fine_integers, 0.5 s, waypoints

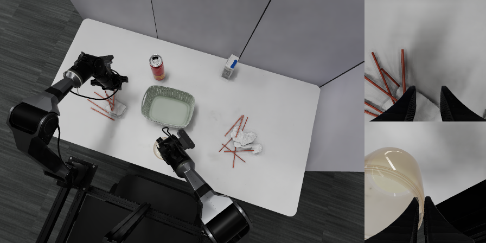R 175 -38 92, -8 2 -100, -55 -83 2, 4. L 377 279 83, 4 -6 -100, 40 -92 7, 25. Camera 147 -100 945, 20 7 -98, 32 -95 0
17494,-3849,9226,-30045,9074,1323,388,37671,27910,8250,30104,6227,447,2451

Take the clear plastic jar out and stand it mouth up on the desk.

17494,-3848,9230,-30046,9073,1322,0,37380,30767,7040,30743,6183,-167,2422
